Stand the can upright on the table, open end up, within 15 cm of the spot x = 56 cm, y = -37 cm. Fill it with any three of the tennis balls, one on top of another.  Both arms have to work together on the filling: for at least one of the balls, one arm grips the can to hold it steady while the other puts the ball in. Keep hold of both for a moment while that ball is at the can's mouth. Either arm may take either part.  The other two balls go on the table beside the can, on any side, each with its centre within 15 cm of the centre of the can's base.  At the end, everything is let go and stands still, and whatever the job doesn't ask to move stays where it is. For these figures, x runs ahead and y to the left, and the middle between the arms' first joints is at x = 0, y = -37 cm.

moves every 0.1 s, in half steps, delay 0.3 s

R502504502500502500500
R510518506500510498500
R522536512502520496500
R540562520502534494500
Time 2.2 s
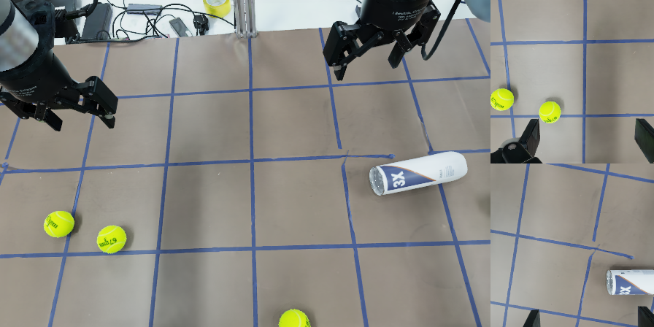C566 R542609336500600501598500521087 L426615321500600501600500501087

R556588525504548490500
R572612527506560488500
R586632527508572486500
R598648521510582486500
R608662513512590484500
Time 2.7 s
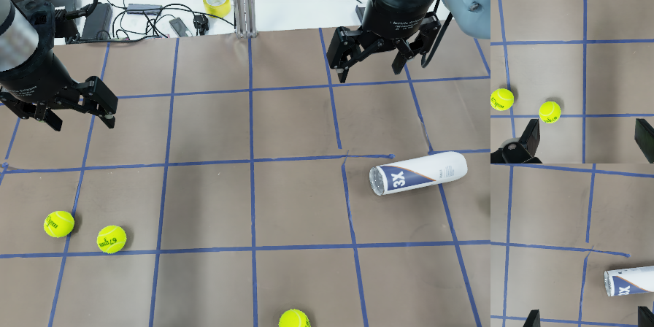C566 R546615338502600502600498508087 L426615321500600501600500501087

R614670501516596484500
R620674489518602484500
R620674475520604482500
R620670461522604484500
R617662447522602484500
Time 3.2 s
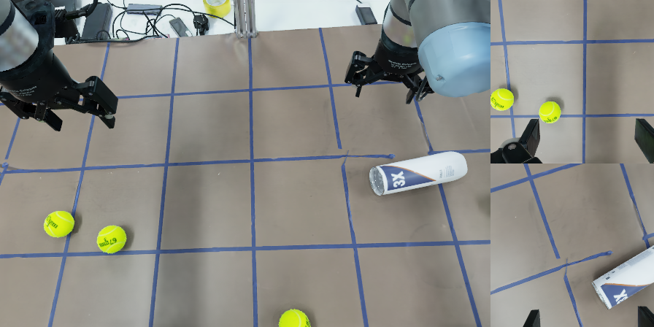C566 R560638341511599505593491466087 L426615321500600501600500501087

R611650437524600484500
R603636429524594484500
R593620427524586486500
R581604427522578486500
R567586433520566488500
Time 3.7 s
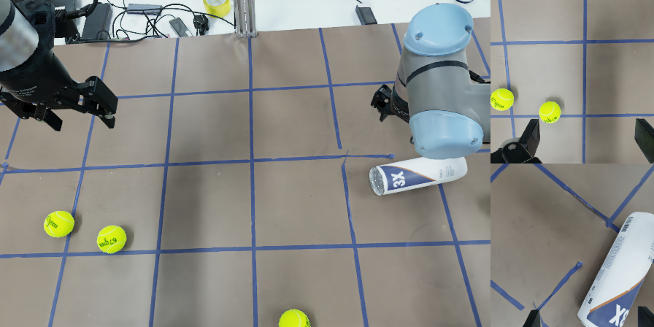C566 R578663336523597507562491422087 L426615321500600501600500501087

R553568441516554490500
R538548456512538494500
R524530470508524496500
R514516482504514498500
R508508490502508498500
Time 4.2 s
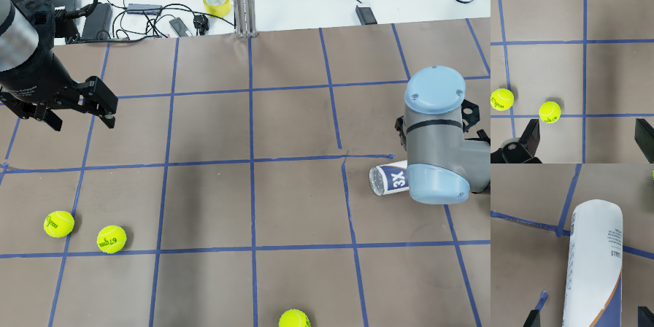C566 R590678326532595507527498404087 L426615321500600501600500501087

R504504496
R504502498
hold
hold
hold
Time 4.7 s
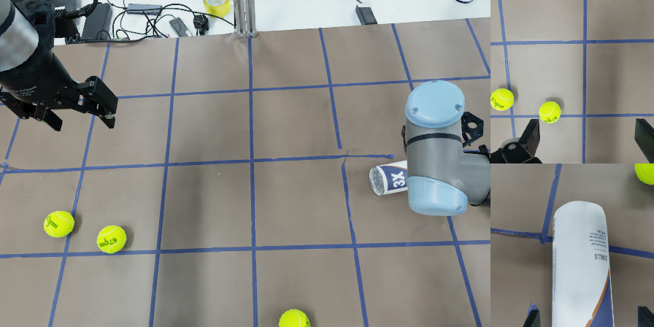C566 R592680323534594506519500402087 L426615321500600501600500501087

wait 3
R496512502
R494524504
R494534504
R492542504
R494546504
R494548504
R496548502
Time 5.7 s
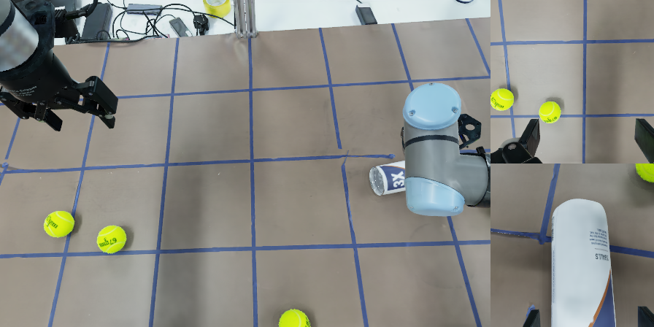C566 R592683323534594506518500402087 L426615321500600501600500501087

R496548502
R496548500
R498548500
R498540500
R498534500
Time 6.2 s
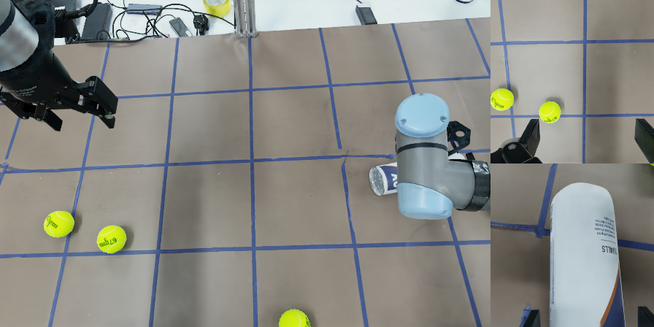C566 R592690324534594506518500402087 L426615321500600501600500501087

R498522500500500502460
R498516500500500500460
R498510500500500500460
R498506500
R498504500500500500460
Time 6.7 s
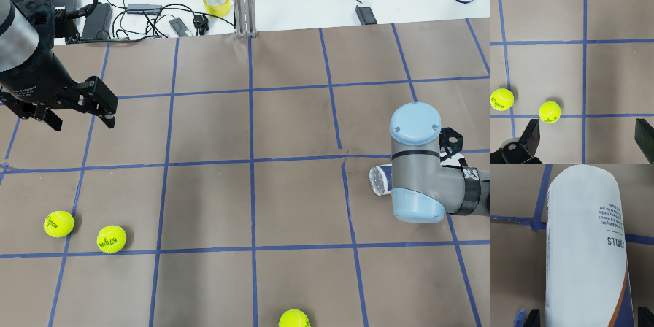C566 R591696324534594506518500402087 L426615321500600501600500501087

R498504500500500500460
R498504498500500502460
R498504498
R498492498498500506490
R496480498498500510490
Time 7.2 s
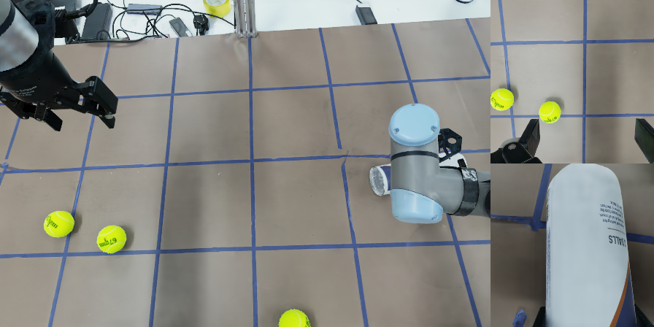C566 R592696324534594506518500402073 L426615321500600501600500501087

R496468498496500518490
R496458500496500522490
R496450502498500524490
R496448502498500522490
R496448502496500524490
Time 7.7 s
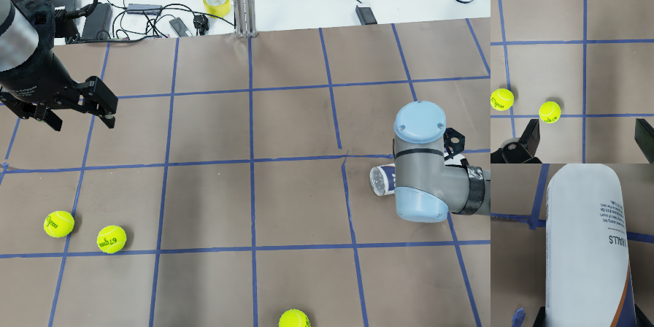C566 R591695323530595505518500402073 L426615321500600501600500501087

R496448502496500526490
R496448502496500532490
R496448502494500538490
R496446502494500542490
R496446502494500546490
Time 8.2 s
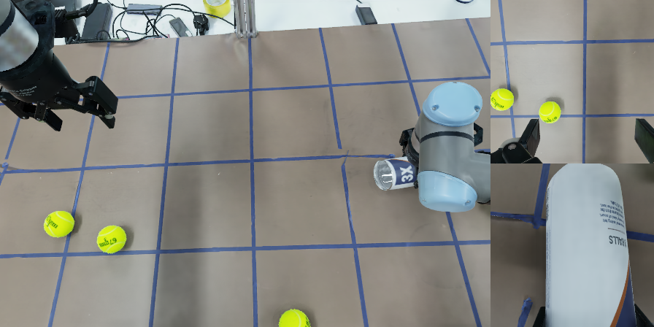C566 R591688323518598503518500402073 L426615321500600501600500501087

R496446502491500550490
R494446502491500554490
R494444500491500556490
R494444500491500558490
R494442502491500560490
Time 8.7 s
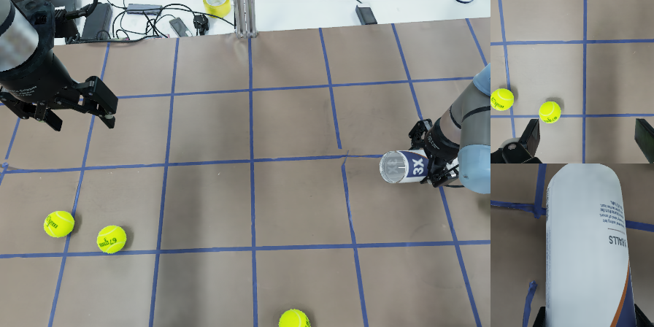C566 R590681323496600499518499402073 L426615321500600501600500501087

R494442502491500564490
R494444502489500566490
R494444502489500568490
R496456502491500552490
R498468502494500536490
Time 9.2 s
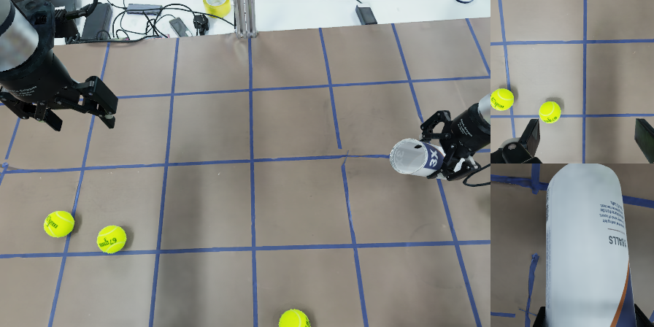C566 R589673323466594493518500402073 L426615321500600501600500501087

R500480502498502520490
R500490502500502510490
R500494502
hold
hold
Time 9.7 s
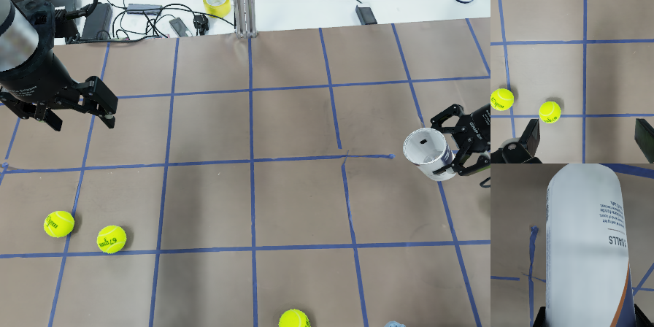C566 R589667323444582489518500402073 L426615321500600501600500501087

R484500510500500502490
R444502533502500508490
R381504567504500518490
R307502598506502530490
R231498617504502542490
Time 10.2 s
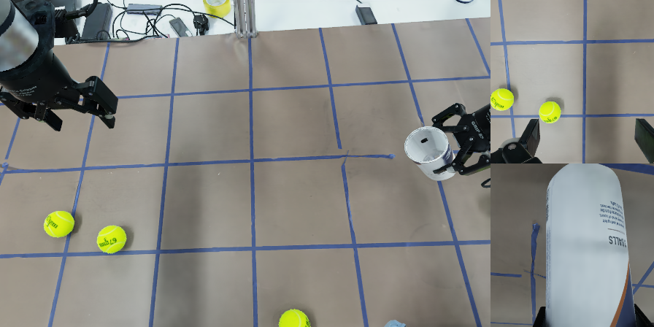C566 R589667323443581490518500402073 L426615321500600501600500501087

R271498594504502536490
R223492589500500544490
R293492558498500532490
R243486553494498542490
R204478539489498548490
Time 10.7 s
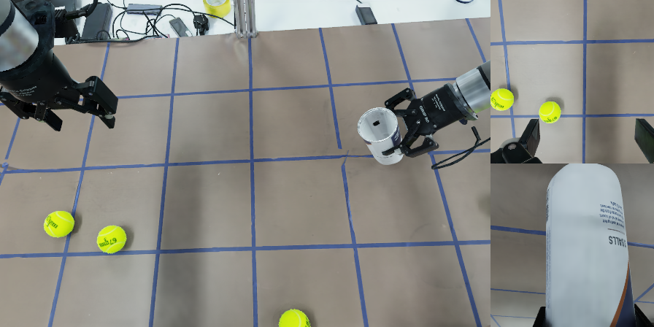C566 R561667337431572493516505401073 L426615321500600501600500501087

R254482525490498540490
R230476509486496544490
R234472491484494544490
R292478488486494534490
R308478478486494532490
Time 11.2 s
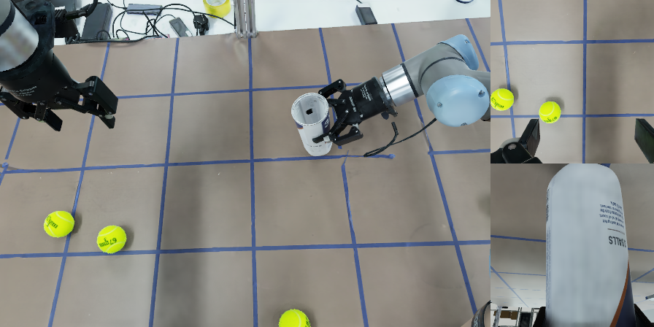C566 R523664345417554491515506401073 L426615321500600501600500501087

R354484478488494524490
R398488481492496516490
R436494487494496510490
R464496492496498504490
R482500494
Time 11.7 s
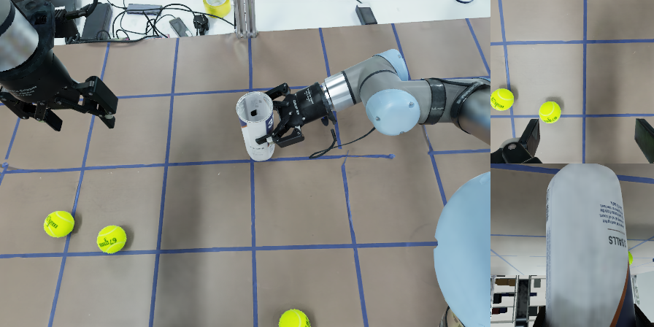C566 R492661344408537485517501401073 L426615321500600501600500501087

R490500496
R494502496
R496502498
hold
hold
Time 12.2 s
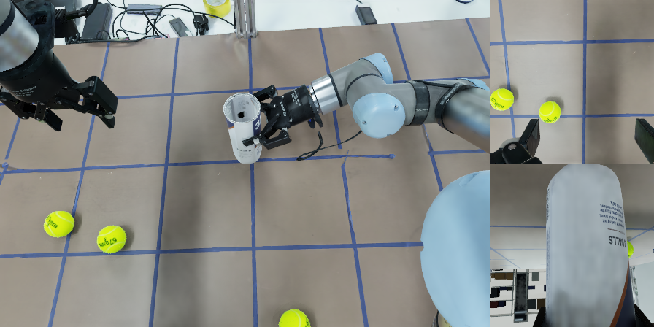C566 R486660343407534483518500402073 L426615321500600501600500501087

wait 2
R502508500
R502516500
R502522500
R502526500
R502526500
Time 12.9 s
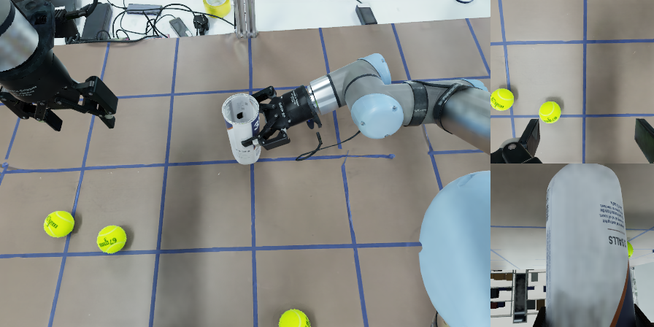C566 R485661343408534483518500402073 L426615321500600501600500501087

R502524500
R502522500
R502520500
R502518500
R502516500
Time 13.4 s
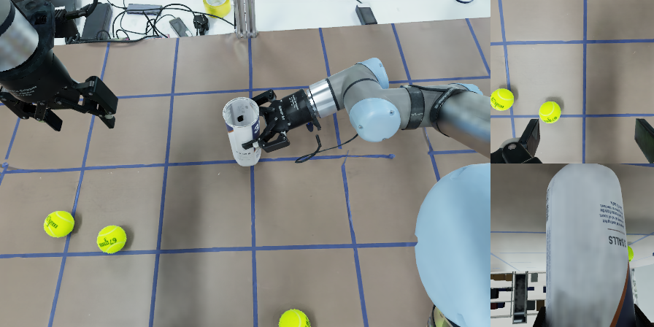C566 R485664343408535483518500402073 L426615321500600501600500501087

R502516500
R502514500
R502514500
R502512500
R502510500
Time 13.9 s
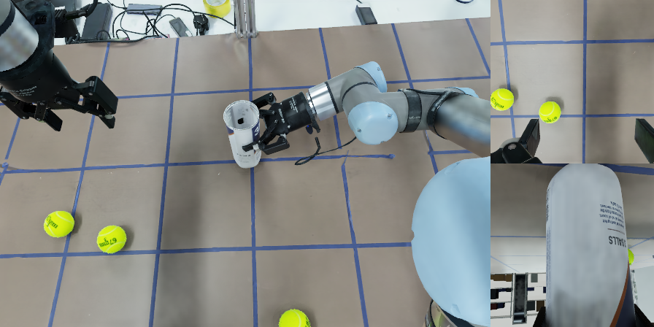C566 R485667343408535483518500402073 L426615321500600501600500501087

R502510500
R502510500
R502510500
R502508500
R502508500
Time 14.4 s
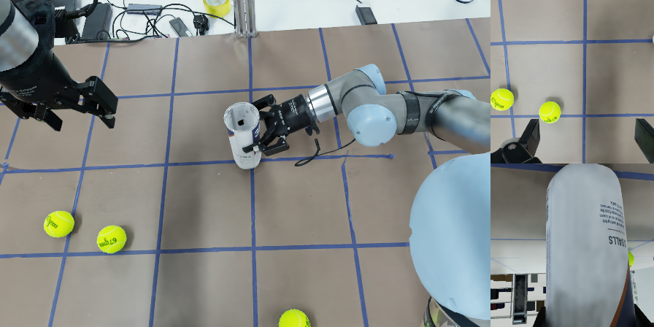C566 R485668343408535483518500402073 L426615321500600501600500501087

R502508500
R502508500
R502510500
R502510500
R502510498
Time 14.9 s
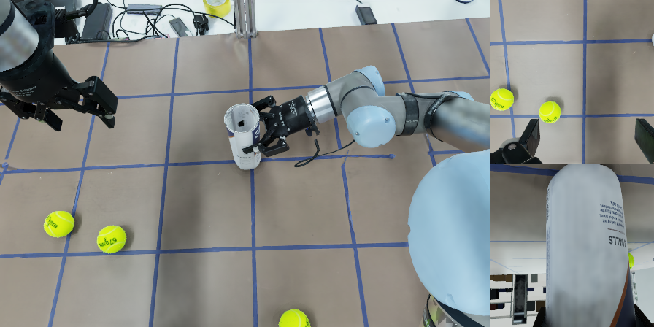C566 R485669343408534483518500402073 L426615321500600501600500501087

R502510498
R502510498
R502510498
R502510498
R502510498
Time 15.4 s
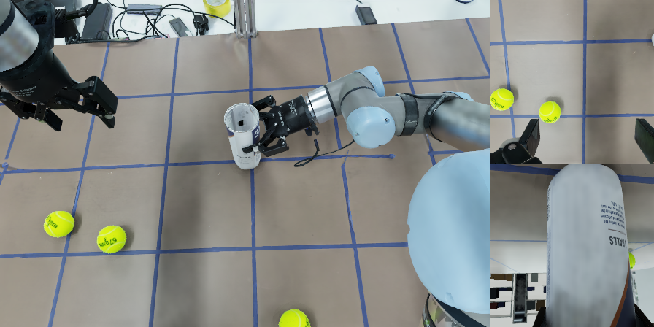C566 R485669343407534483518500402073 L426615321500600501600500501087

R502510498
R502510498
R502510498
R502510498
R502510498
R502510498
R502510498
R502510498 L490512504
R502510498 L458544510
R502510498 L414592517
R502510498 L362648517
R502510498 L314698504
R502510498 L344668496
R502510498 L324692472
R502510498 L315708442
R502510498 L351668446
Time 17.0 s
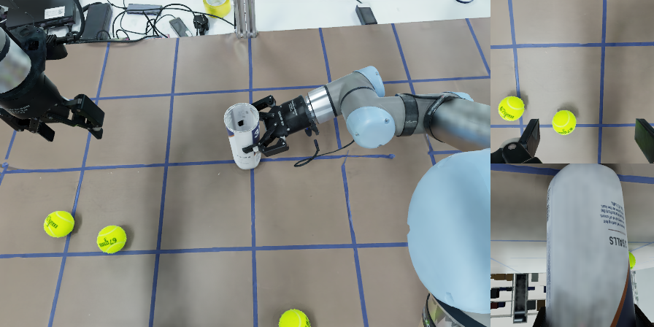C566 R485670343407534483518500402073 L411630323500600501600500501087

R502510498 L347684418
R502510498 L355684396
R502510498 L391644411
R502510498 L401640401
R502510498 L421620403
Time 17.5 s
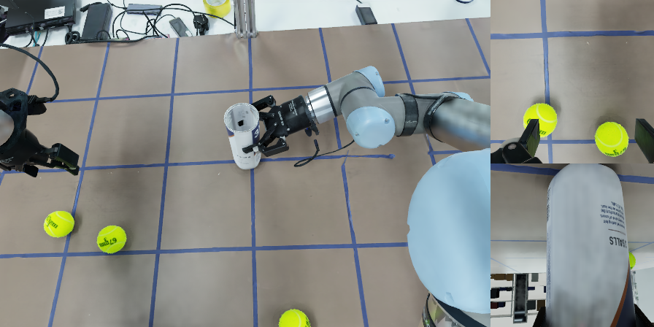C566 R485670343407534483518500402073 L386658316500600501600500501087

R502510498 L439598415
R502510498 L459568440
R502510498 L476542462
R502510498 L488522480
R502510498 L494512490
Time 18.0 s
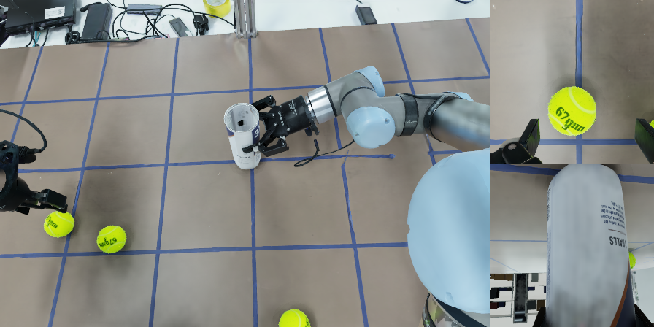C566 R485670343407534483518500402073 L371679302500600501600500501087

R502510498 L498506494
R502510498
R502510498
R502510498
R502510498
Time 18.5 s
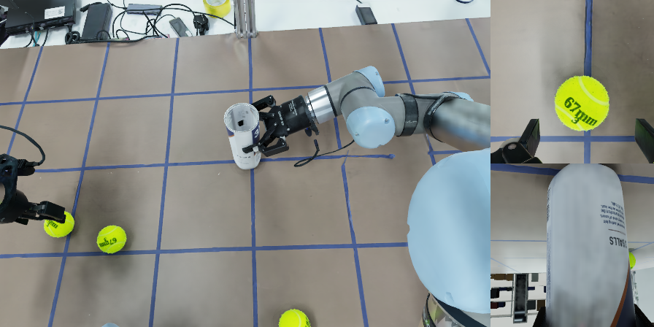C566 R485670343407534483518500402073 L369683299500600501600500501087

R502510498
R502510498
R502510498
R502510498
R502510498
R502510498
R502510498 L498510504
R502510498 L498522504
R502510498 L496534506
R502510498 L498542504
R502510498 L498548502
R502510496 L500548500
R502510496 L500540500
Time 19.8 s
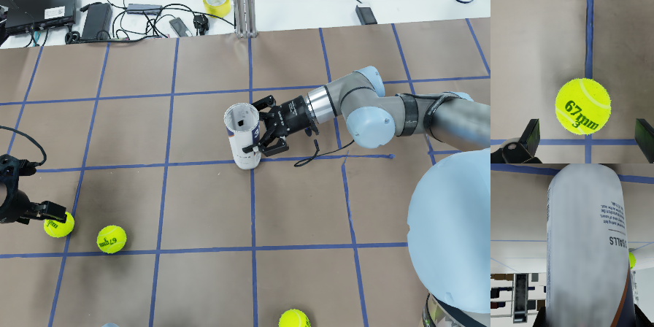C566 R485670343407534483518500402073 L368684299500600501600500501087

R502510496 L500538498
R502510498 L502536498
R504510498 L502534498
R504510498 L502532498
R502510498 L502532498
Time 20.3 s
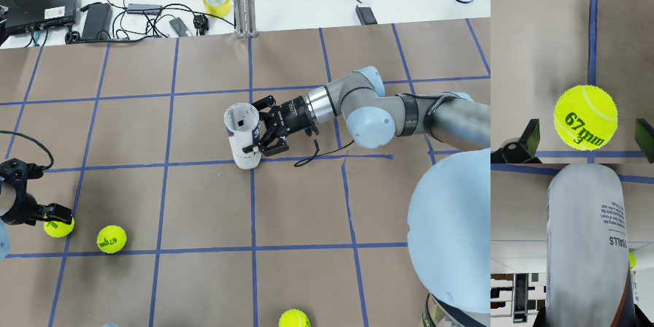C566 R485670343407534483518500402073 L368690300500600501600500501087

R502510498 L502530496
R502510498 L502526496
R502510498 L502520496498500500460
R502510498 L502514496498500500460
R502510498 L500510498498500500460
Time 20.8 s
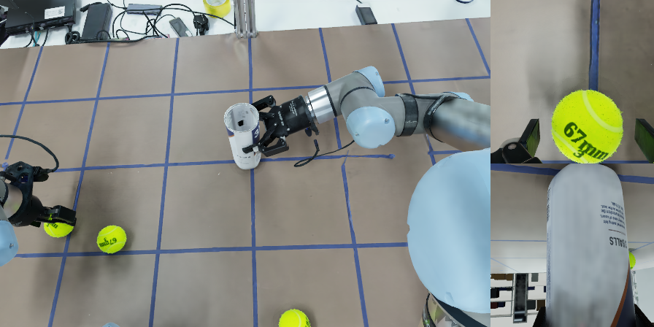C566 R485670343407534483518500402073 L368695300500600501600500501087

R504510498 L500508496
R504510496 L500506498498500500460
R504510496 L500506498500500500460
R502510496 L500492498500500500460
R502510498 L500480496498500500460
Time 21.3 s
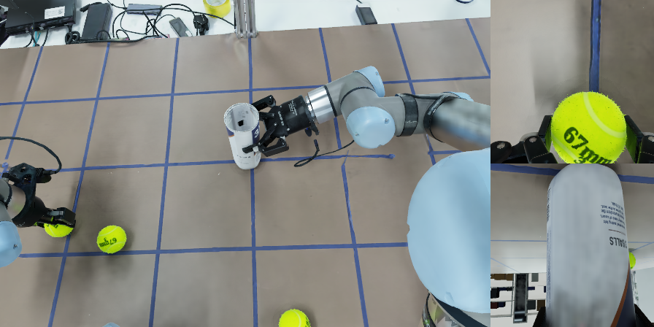C566 R485670343407534483518500402073 L368696300500600500600500501065

R502510498 L502468496
R502510498 L500456498
R502510498 L500462500
R502510498 L500472502
R502510498 L500482502
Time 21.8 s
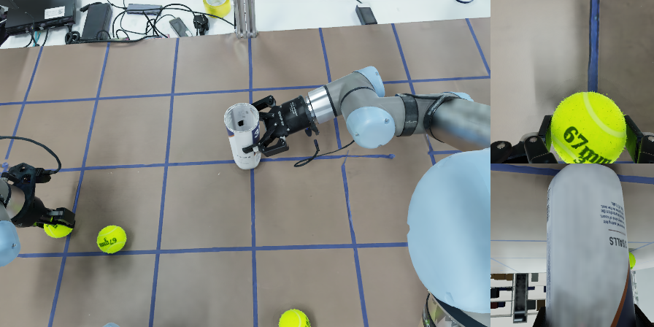C566 R485670343407534483518500402073 L369695299500600500600500501065

R502510498 L498490502
R502510498 L498494500
R502510498 L498496500
R502510496
R502510496
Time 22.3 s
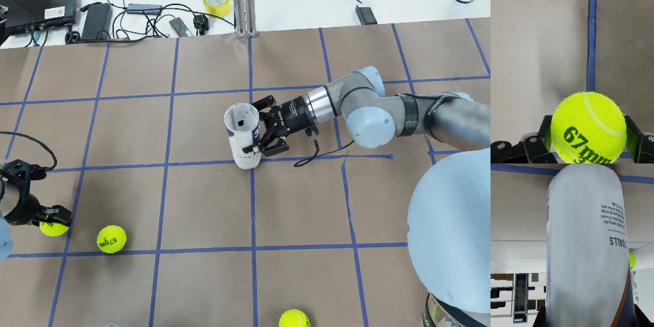C566 R485670343407534483518500402073 L369691299500600499600500501065

R502510496
R502510498
R502510496
R502510496
R502510496
R502510498 L506496510500502500490
R502510498 L518484536500510500490
R502510498 L539466574500522500490
R502510496 L573444619500536500490
R502510496 L614420659500550500490
R502510496 L666396690500564500490
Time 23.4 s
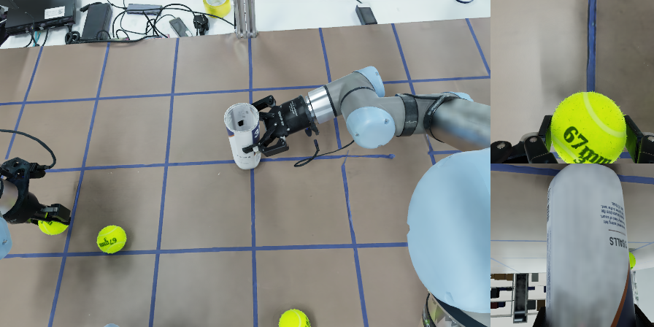C566 R485670343407534483518500402073 L369690301500600500600500499065

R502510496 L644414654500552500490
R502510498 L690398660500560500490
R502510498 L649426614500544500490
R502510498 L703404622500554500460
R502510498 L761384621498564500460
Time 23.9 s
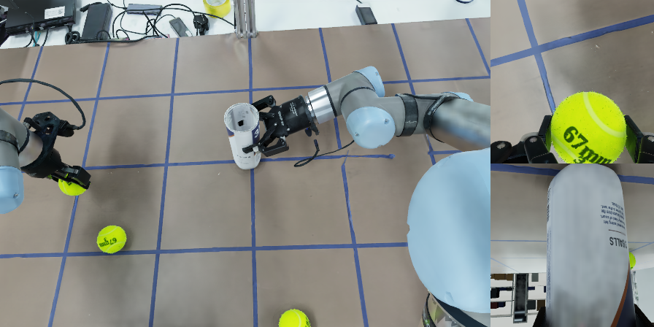C566 R485670343407534484518500402073 L385678323500600500597500475063

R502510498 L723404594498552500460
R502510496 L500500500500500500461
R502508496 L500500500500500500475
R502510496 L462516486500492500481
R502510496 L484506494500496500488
